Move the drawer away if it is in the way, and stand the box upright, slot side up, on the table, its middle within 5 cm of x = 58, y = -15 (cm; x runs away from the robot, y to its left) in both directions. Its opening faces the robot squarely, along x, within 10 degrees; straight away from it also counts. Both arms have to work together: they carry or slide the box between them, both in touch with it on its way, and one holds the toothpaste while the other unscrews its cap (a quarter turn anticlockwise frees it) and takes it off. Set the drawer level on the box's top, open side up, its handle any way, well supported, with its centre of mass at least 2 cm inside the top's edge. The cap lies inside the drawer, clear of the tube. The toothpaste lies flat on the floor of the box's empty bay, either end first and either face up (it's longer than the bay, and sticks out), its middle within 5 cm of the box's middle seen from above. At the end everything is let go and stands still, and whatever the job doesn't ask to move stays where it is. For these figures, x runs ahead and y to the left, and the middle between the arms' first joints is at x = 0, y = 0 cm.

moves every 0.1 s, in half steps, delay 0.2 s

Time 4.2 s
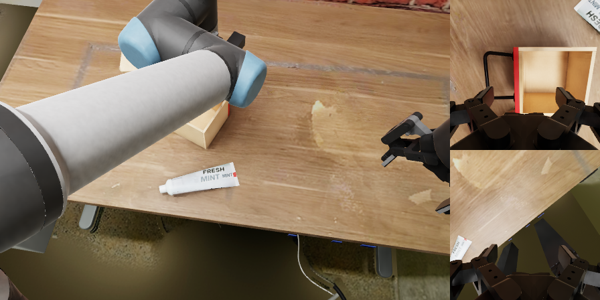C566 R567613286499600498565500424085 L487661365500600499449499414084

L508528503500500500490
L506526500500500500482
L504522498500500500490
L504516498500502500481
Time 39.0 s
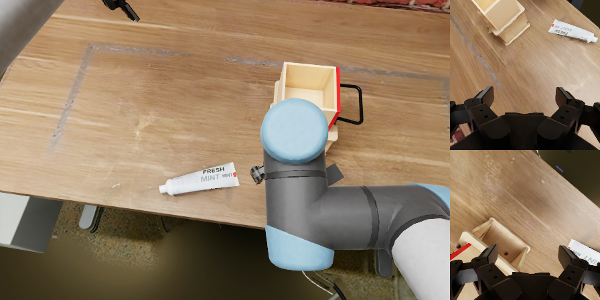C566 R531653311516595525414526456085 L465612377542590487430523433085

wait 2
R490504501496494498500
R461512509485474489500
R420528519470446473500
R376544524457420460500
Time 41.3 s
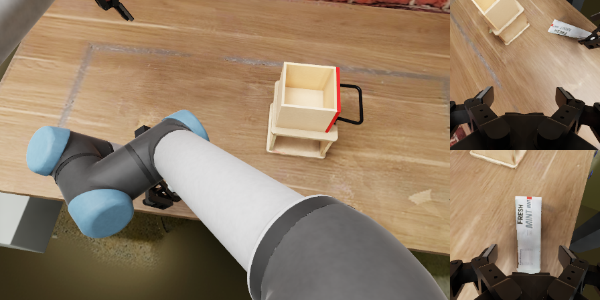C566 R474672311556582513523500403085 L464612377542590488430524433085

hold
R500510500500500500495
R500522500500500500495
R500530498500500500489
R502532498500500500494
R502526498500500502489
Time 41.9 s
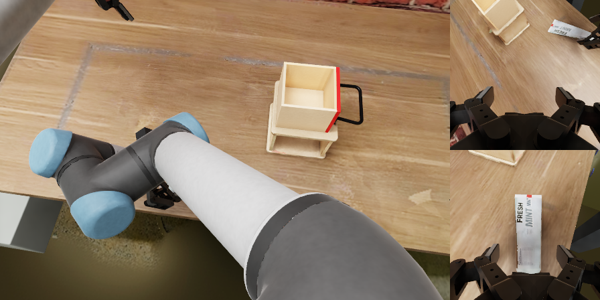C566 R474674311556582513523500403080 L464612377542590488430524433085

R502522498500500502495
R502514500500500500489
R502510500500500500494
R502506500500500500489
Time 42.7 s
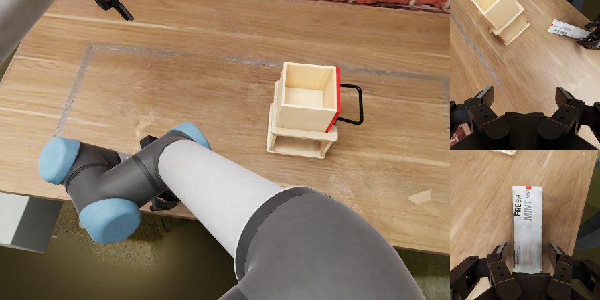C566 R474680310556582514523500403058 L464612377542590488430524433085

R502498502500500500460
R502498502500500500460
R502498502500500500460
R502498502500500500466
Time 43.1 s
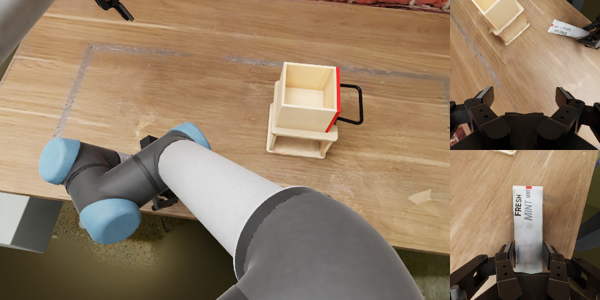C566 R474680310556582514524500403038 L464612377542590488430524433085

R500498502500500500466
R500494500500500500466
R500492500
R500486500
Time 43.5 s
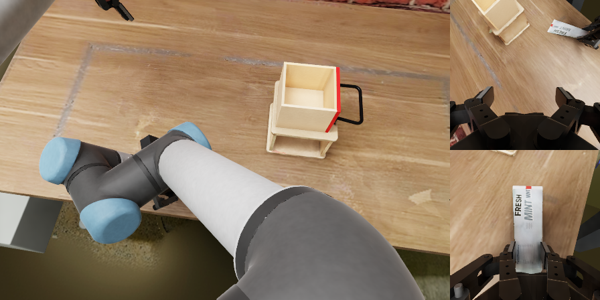C566 R475680310556582513524500403034 L464612377542590488430524433085

R500484502
R498474502
R498470504
R498466504
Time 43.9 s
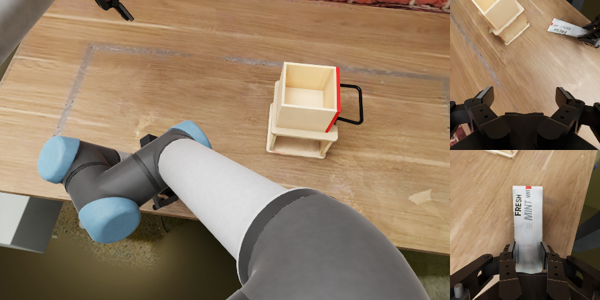C566 R475679310556582513524499403034 L464612377542590488430524433085

R498466504
R498466502
R498466502
R498476504
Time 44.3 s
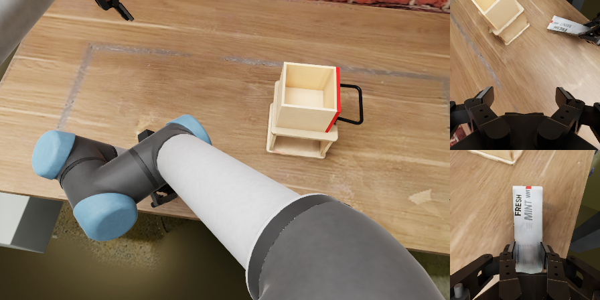C566 R475674310556582513524499403034 L464612377542590488430524433085

R496484504
R496492504
R498494502
R498494504
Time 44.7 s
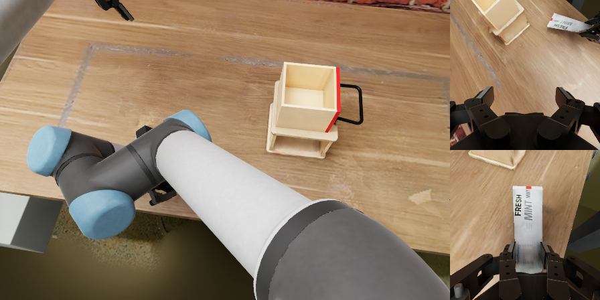C566 R475671310556582513524499403034 L464612377542590488430524433085

R498494502
R498496502
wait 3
R502498500498502502490
R514490499493504507490
R528478496484510519490
R543464493476514528490
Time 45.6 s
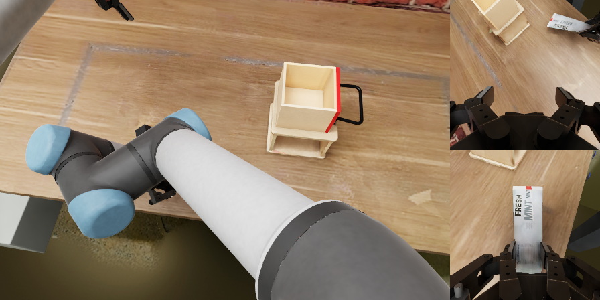C566 R475670310555583512523499403034 L464612377542590488430524433085

R549452490471516538490
R549440488470516546490
R547428486473516556490
R541418485477518560490
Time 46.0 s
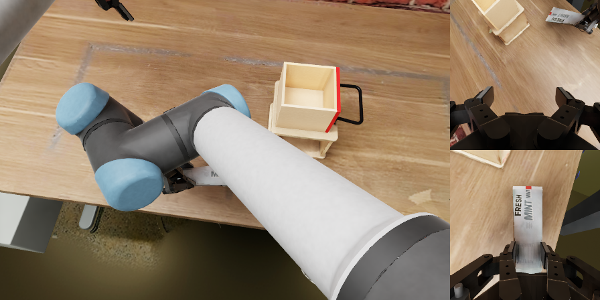C566 R482663309539592496516489402034 L464612377542590488430524433085

R535410487483516563490
R525404490489514563490
R521402494497512560490
R516408497502512554490
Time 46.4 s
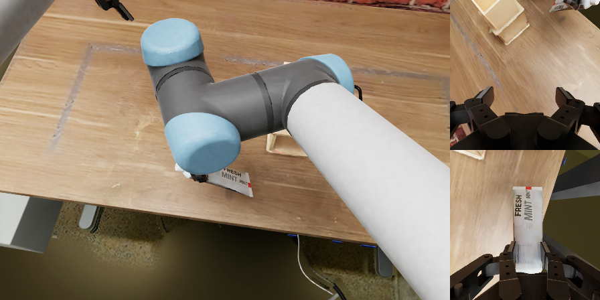C566 R489648307501598481512481403034 L464612377542590488430524433085

R514420499504510545490
R510436501505508535490
R506460500504506522490
R502484498501502510490
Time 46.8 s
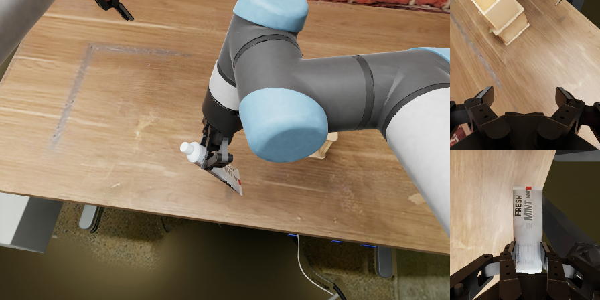C566 R491631307468593483511486402034 L464612377542590488430524433085

hold
R500504498
hold
hold
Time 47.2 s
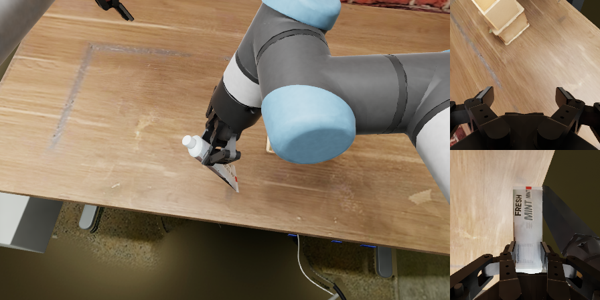C566 R492627307462591485510488401034 L464612377542590488430524433085

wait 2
L505496492
L517488467
L536478431502496498500
L551470394504494496500
L557468364504492494500
L555474342504492494500
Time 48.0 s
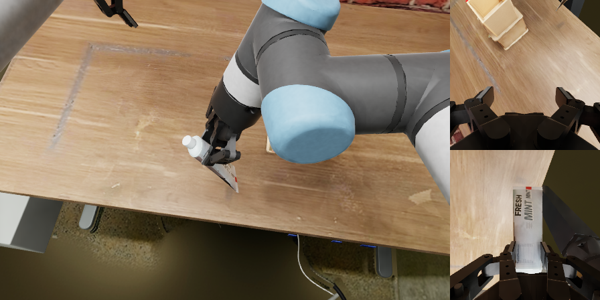C566 R492628307462591485510488401034 L468610369543590488431524432085

L548484329505492492500
L539498325505492492500
L526508330505492490500
L515520345503492490500
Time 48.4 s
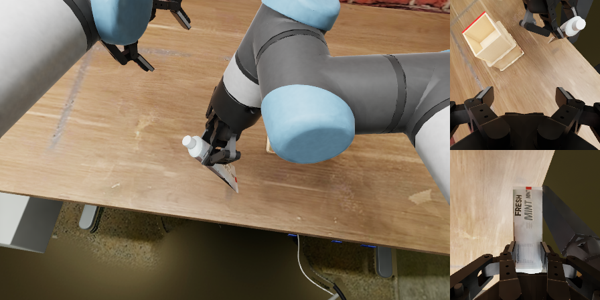C566 R492628307462591485510488401034 L478607341547588492435528429085

L507524368503494492500
L502524400500496494500
L501514438
L498506474
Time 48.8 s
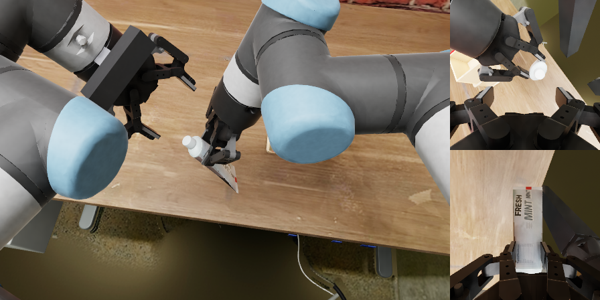C566 R492628307462591485510488401034 L480611314551586496440532427085

L500498494
hold
hold
hold
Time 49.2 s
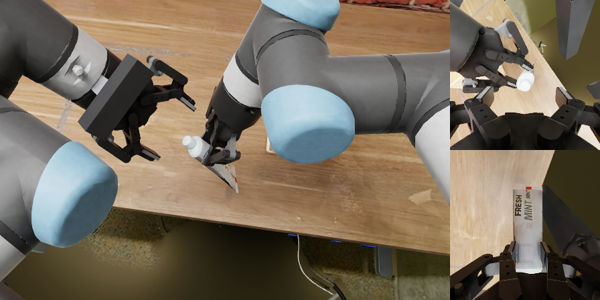C566 R492628307462591485510488401034 L480612308552585496441533427085

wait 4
L502508500500500498491
L506516500500500500491
L510522501500500500483
L510522501500500502490
L510524499500500500482
L512524499500500500490
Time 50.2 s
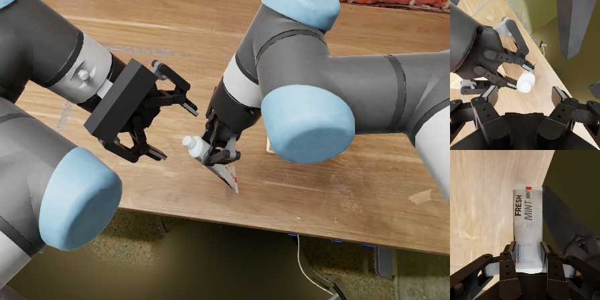C566 R492628307462591485510488401034 L482614308552585496441533427070

L512522497498500500481
L510518499498500500491
L508516499498500500483
L506512499500500500491
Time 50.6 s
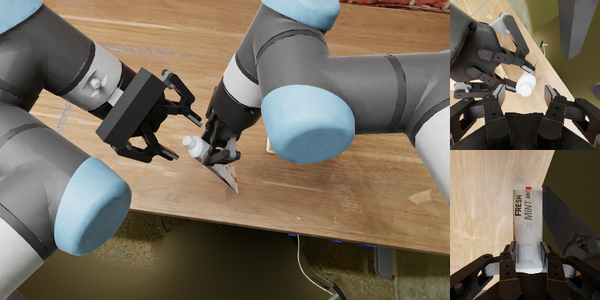C566 R492628307462591485510488401034 L483618308553585496441533427051

L504508498500500502460
L502504498500500502462
L502504498500500500465
L502502498500502500481
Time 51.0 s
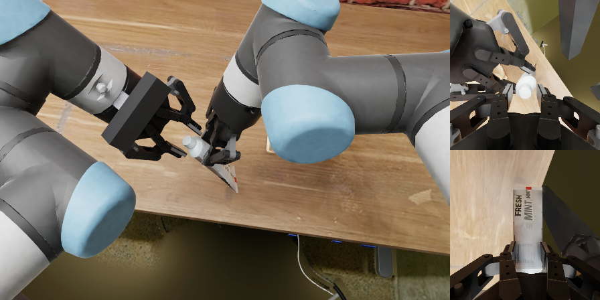C566 R492628307462591485510488401034 L484619308552585497441533426027

L502502498500502500483
L500502498498502500483
L500502500498500500483
L500502500
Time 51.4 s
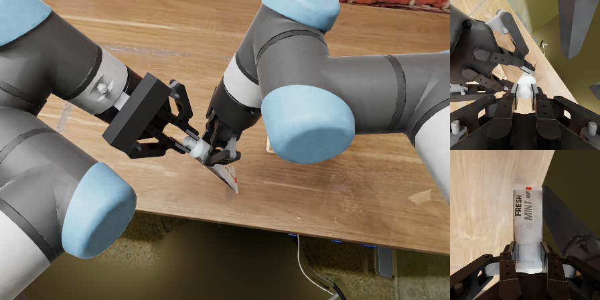C566 R492628307462591485510488401034 L484620308552585497441533427017

L500500500
L500500500
hold
L500500500478464502490
L500500500456428502490
L500502500440402503490
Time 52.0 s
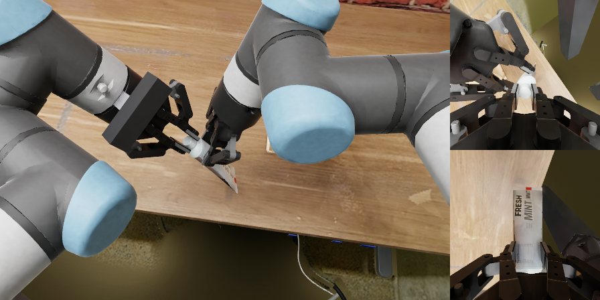C566 R492628307462591484510487401034 L484620308552585496443531424017

L500500500440402503490
L500500500439402505490
L500500498437402505490
L500502498440402503490
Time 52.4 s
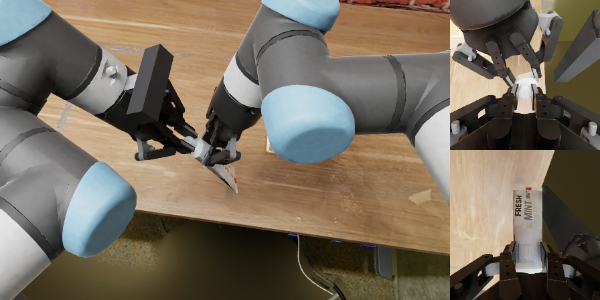C566 R492628307462591485510487401034 L484619308553585496493500400017

L500500500440402503490
L500502500440402503490
L500502498437402505490
L500504498460436503490
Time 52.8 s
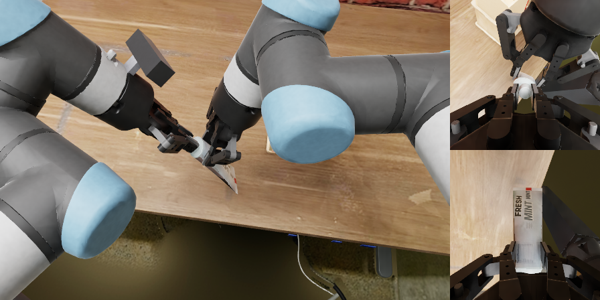C566 R492628307462591484510487401034 L485619308553585497551465422017

R498496500 L500504498482472503490
R498496500 L498502498
R496496500 L496498498
R496496500 L492490499
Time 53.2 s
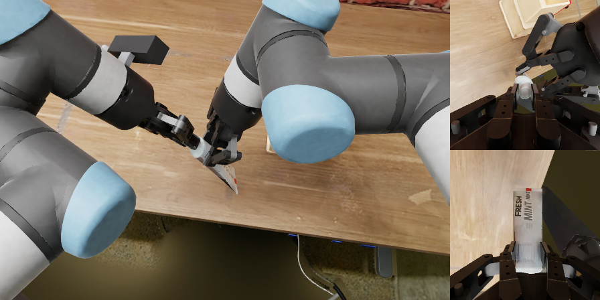C566 R493628307462591484510487401034 L485619309553585497574452454017

L488484501
L484476501
L482474501
L482472501
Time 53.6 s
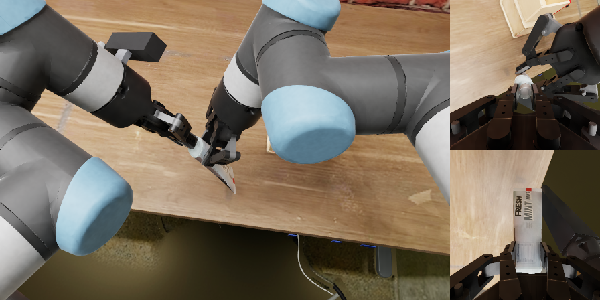C566 R492628307461591485510488401034 L483617308553585496574452454017

L482470503
L482468503
L482468503
L488478503
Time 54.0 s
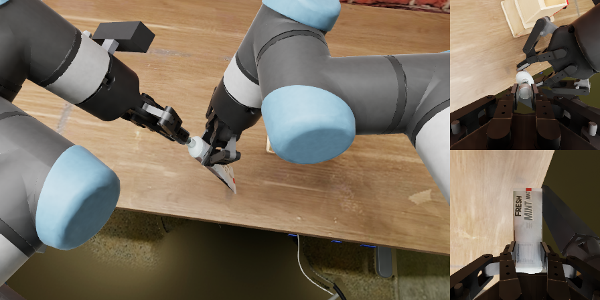C566 R492628307462591485510488401034 L480612308552585496575452454017

L494488501
L498496502
L498496502
hold
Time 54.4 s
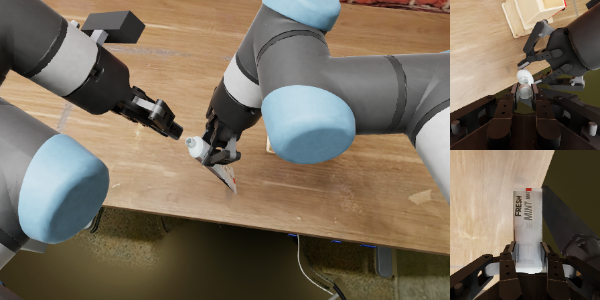C566 R492628307462591485510488401034 L479610309553585496574452454017

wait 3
R504508500504498498490
R514532497511486491490
R529562492522472482490
R543588488528456472490
R557602485535446465490
R566604481536438459490
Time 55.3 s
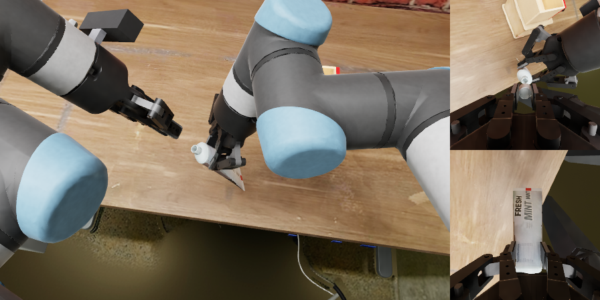C566 R496636307472596491523498403034 L478609309553585497574452454017

R572598478536436455490
R572582476532438454490
R570566474528444456490
R560548473521454460490
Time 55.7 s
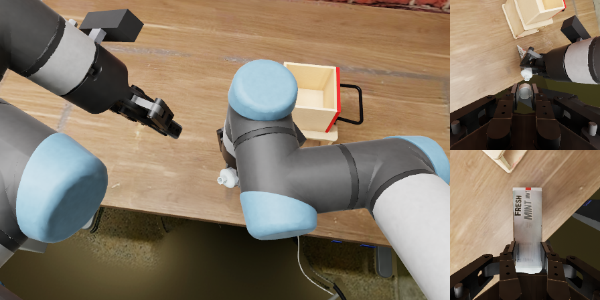C566 R507652304496600506555507417033 L478609309553585497574452454017

R548532474517466467490
R532518481510478479490
R515510489503490490490
R502506494
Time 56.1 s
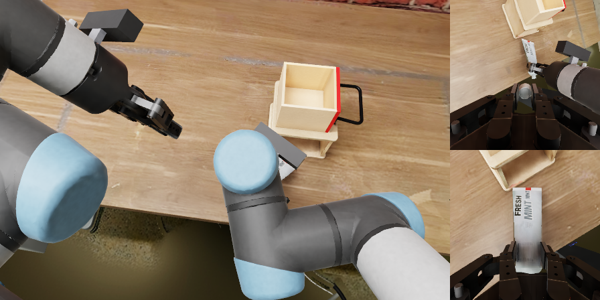C566 R518659300516596521576501436033 L478609309553585497574452454017

R500504496
R500504496
R500504496
R500504496
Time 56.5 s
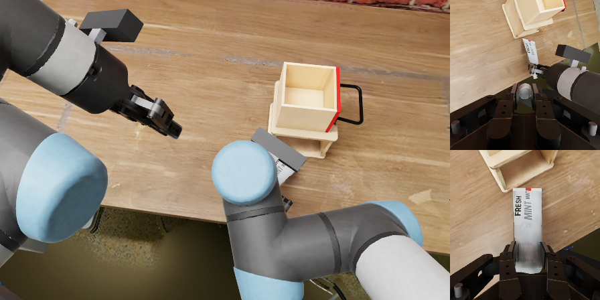C566 R519660300518596522578500438033 L478609309553585497574452454017

R500504498
R502502498
hold
L505500506500502502490
L526496526500506506490
L554496555499512512490
L588500579501518518490
L614510598500524522490
L642524606502528526490
L660542606502530528490
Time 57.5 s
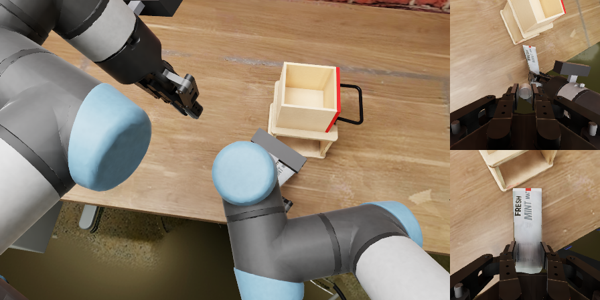C566 R519660299518596522578499438033 L489609319546589493574458448017

L673560597504532530490
L674574583502532528490
L665582566502530526490
L645582546502526522490
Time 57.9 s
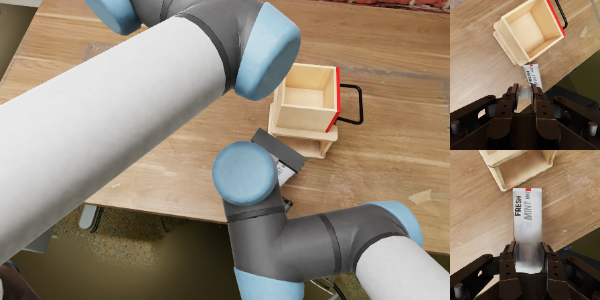C566 R519660299518596522578499438033 L517616338528595487569471434017

L614570529504520518490
L573548514503514512490
L534526505501506506490
L510510499
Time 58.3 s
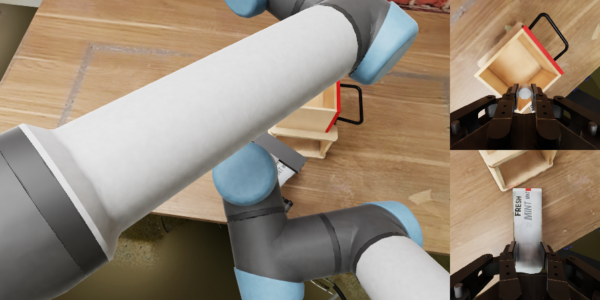C566 R519660299518596522578499438033 L541629347513598486562481424017

L502506496
L502506496
L502506496
L502504498
L502504498
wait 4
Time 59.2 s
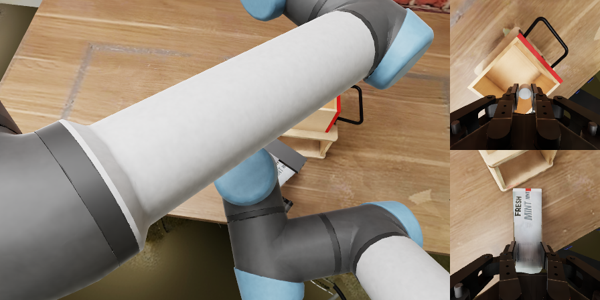C566 R519660299518596522578499438033 L544631347511598486561482423017

R507504507502496498490 L500510500
R515510513504494496490 L500516500
R523512518506492495490 L500522500
R525512518506494495490 L500522500
R525512518506492495490 L500522500
R524514520506492497490 L500522500
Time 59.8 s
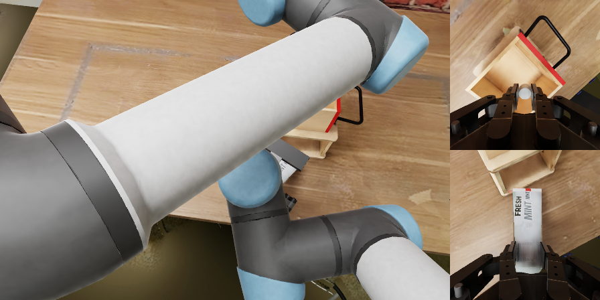C566 R521662302520595526580499441033 L544633347511598486561482423017

R522516520506490497490 L500522500
R522516520506492497490 L500522498
R520516520506490495490 L500522498
R520514520506490495490 L500522500
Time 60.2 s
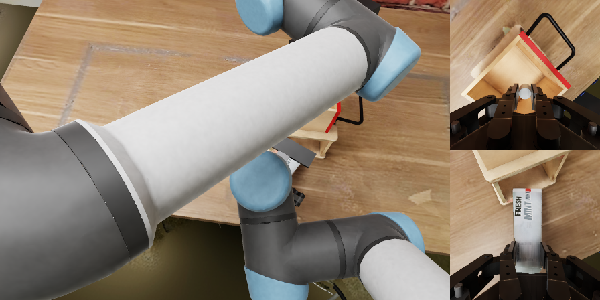C566 R526664305520593531583500445033 L544637347511598486561482423017

R520516522506488495490 L500524500
R518516522506488497490 L500522500
R518516522508488497490 L498522500
R516516521508488497490 L498522500
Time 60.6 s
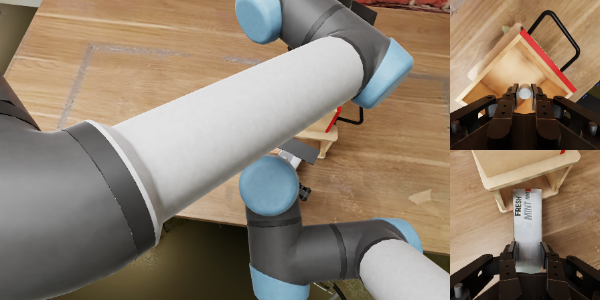C566 R529666309521591536587500451033 L544641347511598486561482423017

R518518522508486495490 L498524500
R516518523506486497490 L500524500
R516518521508486497490 L500522502
R516516523508488497490 L500522500
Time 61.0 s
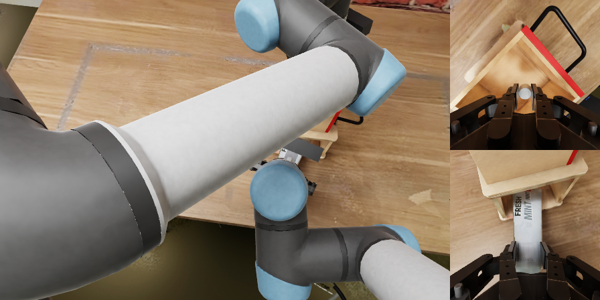C566 R532669313520588543591500458033 L544645347511598486561482423017

R516518521508486497490 L498520500
R516516523506486497490 L498520500
R516518521506486497490 L498514502
R516516521506488497490 L500512502
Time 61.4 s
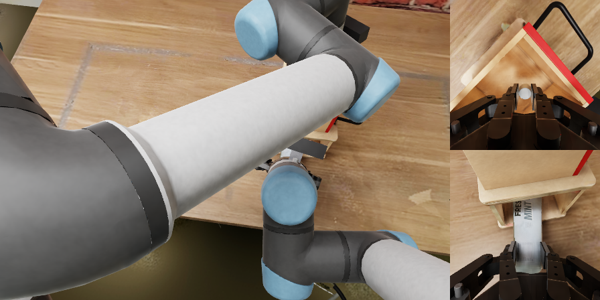C566 R535671317518586549594500466033 L544649347511598486561482423017

R518516522506488499490 L498506502
R516516523506488499490 L498504500
R516516523506488499490 L498500500500500500514
R516518521506488499490 L498500502500500500512
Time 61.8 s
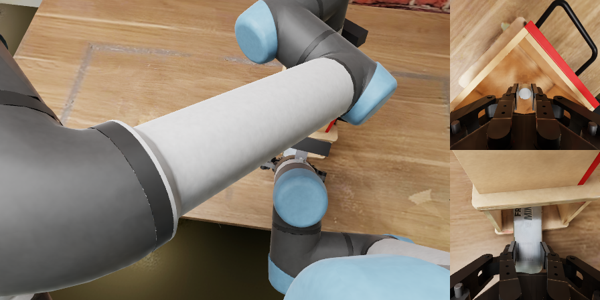C566 R538674321515583554596500474033 L544650347511598486561482423017

R516514521506490499490 L498498502500500500512
R514514519506490499490
R509510515504492498490
R509510513504494500490
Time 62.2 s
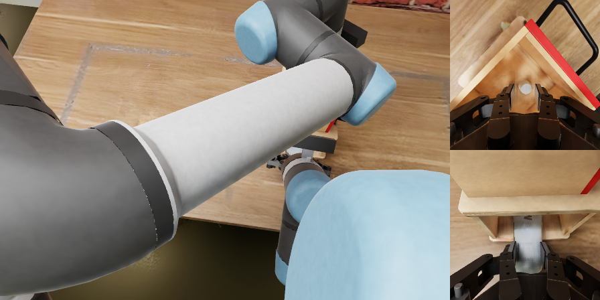C566 R541677325512581558598500480033 L544651346511598486561482422029

R505506508 L500486502
R505506508502496500490 L500474502
R504504504 L500464502
R502502504 L500464500
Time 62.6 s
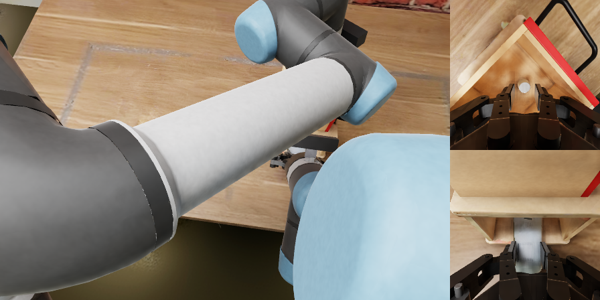C566 R543678327510579560599500484033 L544650347511598486561482423029

R500502502500500500523 L500464502
R500502502500500500523 L500462502
R500500502500500500523 L500462502
R500500502500500500517 L500462500
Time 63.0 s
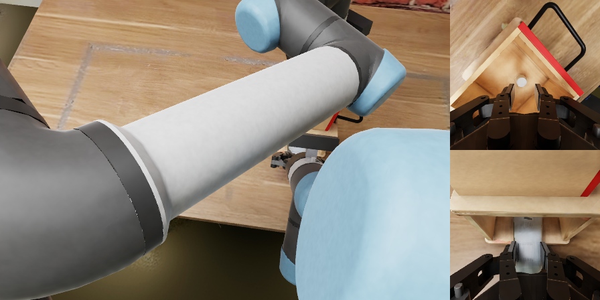C566 R543678327509579560599500485039 L544643347511598486561482423029

R500500502500500500505 L500462500
R500498502 L500462502
R499490494500500500505 L502462502
R497482490500500500505 L502462502
